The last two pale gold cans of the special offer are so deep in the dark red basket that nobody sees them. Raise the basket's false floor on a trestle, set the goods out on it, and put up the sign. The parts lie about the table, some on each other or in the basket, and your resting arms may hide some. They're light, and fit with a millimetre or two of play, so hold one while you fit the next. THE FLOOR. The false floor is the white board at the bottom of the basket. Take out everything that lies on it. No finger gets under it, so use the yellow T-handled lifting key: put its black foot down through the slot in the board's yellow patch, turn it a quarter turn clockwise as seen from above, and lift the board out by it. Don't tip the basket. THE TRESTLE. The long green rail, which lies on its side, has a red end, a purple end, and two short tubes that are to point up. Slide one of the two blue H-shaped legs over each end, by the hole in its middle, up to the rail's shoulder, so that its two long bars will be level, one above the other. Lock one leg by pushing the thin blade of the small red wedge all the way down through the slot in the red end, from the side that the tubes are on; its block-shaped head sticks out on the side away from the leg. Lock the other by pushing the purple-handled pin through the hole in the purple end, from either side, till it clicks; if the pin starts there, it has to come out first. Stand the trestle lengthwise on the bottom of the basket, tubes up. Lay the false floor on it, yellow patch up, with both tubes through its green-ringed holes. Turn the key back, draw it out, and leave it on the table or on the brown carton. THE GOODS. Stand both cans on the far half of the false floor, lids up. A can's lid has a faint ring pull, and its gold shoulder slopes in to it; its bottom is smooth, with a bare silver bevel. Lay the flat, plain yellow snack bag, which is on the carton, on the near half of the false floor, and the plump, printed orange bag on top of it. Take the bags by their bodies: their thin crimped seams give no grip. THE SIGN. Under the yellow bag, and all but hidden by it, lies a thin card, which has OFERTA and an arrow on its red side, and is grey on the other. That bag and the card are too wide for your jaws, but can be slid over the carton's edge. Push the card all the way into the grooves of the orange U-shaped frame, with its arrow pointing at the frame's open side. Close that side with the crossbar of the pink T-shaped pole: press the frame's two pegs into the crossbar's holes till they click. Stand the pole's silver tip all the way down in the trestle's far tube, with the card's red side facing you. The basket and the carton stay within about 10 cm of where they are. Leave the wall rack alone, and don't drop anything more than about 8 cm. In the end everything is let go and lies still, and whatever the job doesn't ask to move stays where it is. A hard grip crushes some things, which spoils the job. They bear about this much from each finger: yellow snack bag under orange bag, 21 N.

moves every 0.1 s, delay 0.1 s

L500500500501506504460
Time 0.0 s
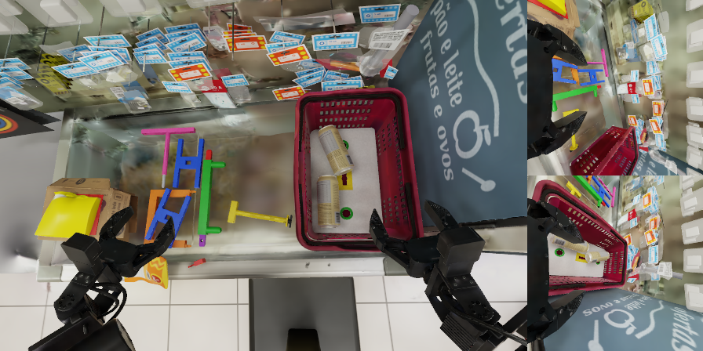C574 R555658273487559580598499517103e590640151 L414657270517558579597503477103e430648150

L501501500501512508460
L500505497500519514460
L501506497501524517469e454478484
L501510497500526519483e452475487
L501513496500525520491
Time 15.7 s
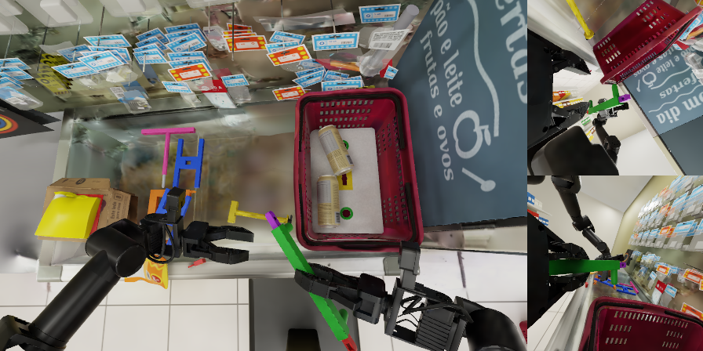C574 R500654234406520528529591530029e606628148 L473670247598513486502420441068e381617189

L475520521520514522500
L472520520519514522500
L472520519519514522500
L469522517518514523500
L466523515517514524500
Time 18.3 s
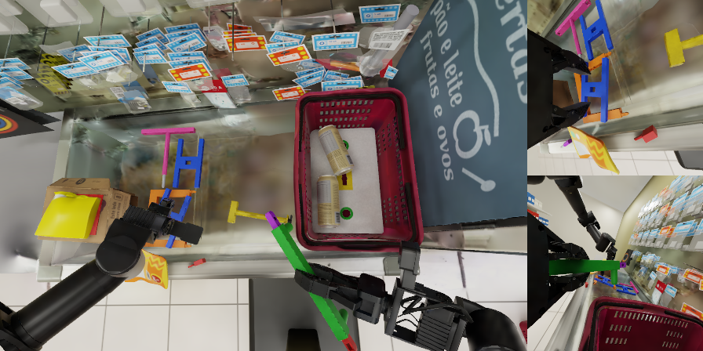C574 R500654234406520528529591530029e606628148 L394709268469594513467502406068e377607194

L497516500
L498511500
L499509501
L498509501
L500506500
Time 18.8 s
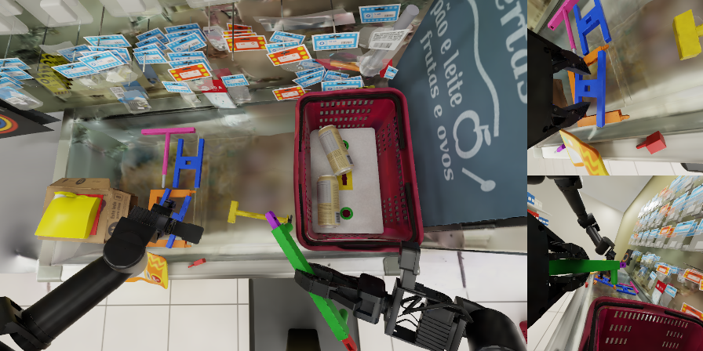C574 R500654234406520528529591530029e606628148 L392716268468594513467501406068e379609195

L501503499
L502501499
hold
hold
L501501499500500500460
L500501500500500500460
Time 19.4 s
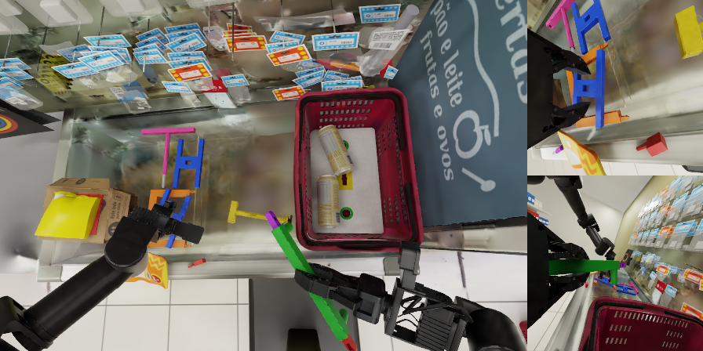C574 R500654234406520528529591530029e606628148 L392717268468594512467501406064e379610195

L500500500500500500460
L500500500500500500460
L500500500500500500460
L500500500500500500460
hold
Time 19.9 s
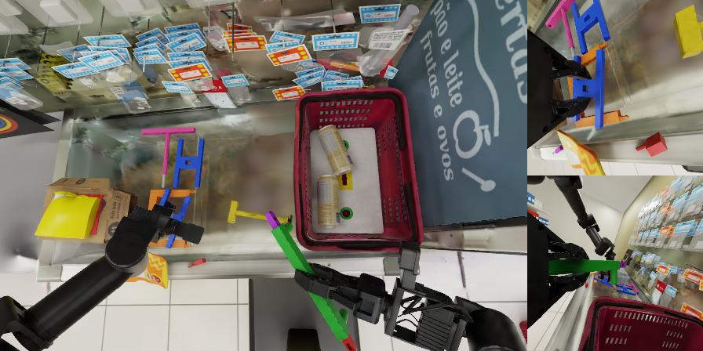C574 R500654234406520528529591530029e607627148 L392717268468594512467501406044e379610195

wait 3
R503502499506497498490 L500485500
R506504497512494496490 L500471500
R514508492519490492490 L500462503
R519512487525487490490 L502461504501501500490
R521514483525485491490 L519466502501507500490
R520513480524485492490 L533470500501512501490
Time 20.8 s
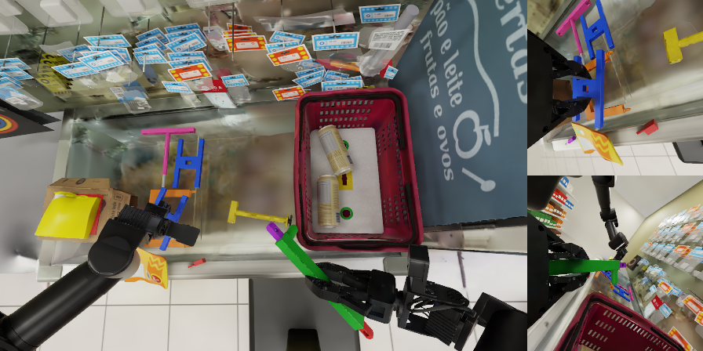C574 R507658231405523520530572563029e611623149 L394704267469594512464500407044e376604193

R520512483522486493490 L547469500500520500490
R518510484519486495490 L552465502500525499490
R513507491514490496490 L548456506499525496490
R508505496509494497490 L544450507497523493490
R504502498504497499490 L537442510497520488490
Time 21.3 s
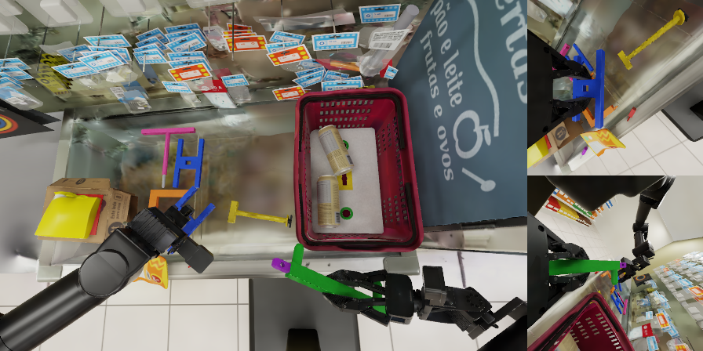C574 R515662225404527507518541589029e616616149 L419687265479596518431499428044e375600194

R501501499 L535440510497518484490
L532439509498515481490
L534442506497512477490
L537447501497510473490
L540452497498509471490
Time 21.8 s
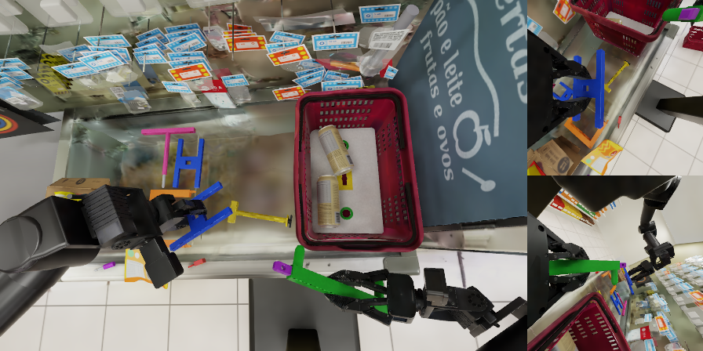C574 R516663225404527506517539590029e617616149 L440660265521597510416523451044e373593195

L543462490499508470490
L547471486500508469490
L551485479500509470490
L555493476502509471490
L551505475502509476490
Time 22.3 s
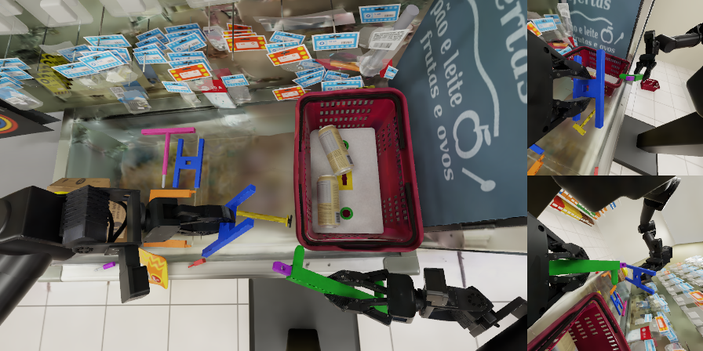C574 R516663225404527506517539590029e617616150 L467644258571571504434568466044e373594194

L546512477502509481490
L534512484500505490490
L523508489499501497490
L510503495
L504500497
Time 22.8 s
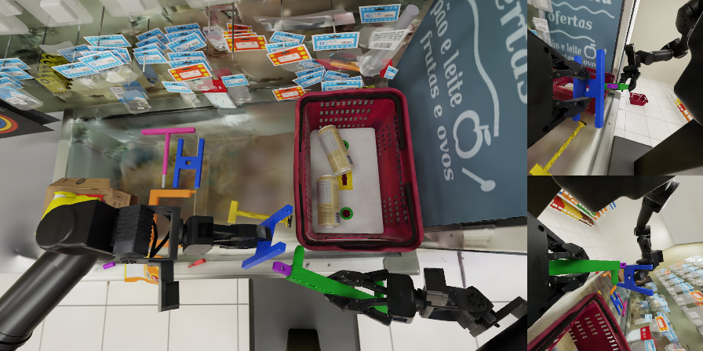C574 R516663225404527506517540590029e617616150 L484648251584554498447581474044e377604195

hold
L501498501
L501498501
L500498501
L500498501
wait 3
L500495490
L501490479
L500490472501500500490
L499490471
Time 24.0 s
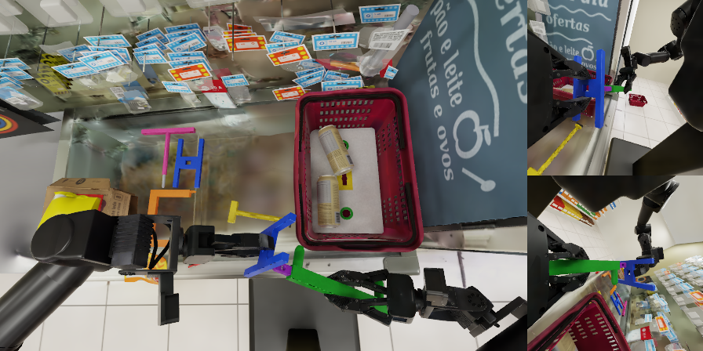C574 R516663225404527506517540590029e617616150 L486645245585553499449582475044e375601193

L499498481
L500503493
L500503499
L500502499
L500502499
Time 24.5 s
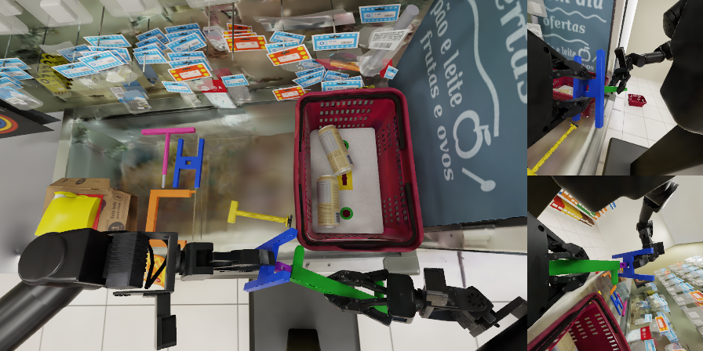C574 R516663225404527506517540590029e617616150 L486643240585553499448582475044e372595189

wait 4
L501501499
L502502498
L504503497
L506504496
L507504496
L508504496
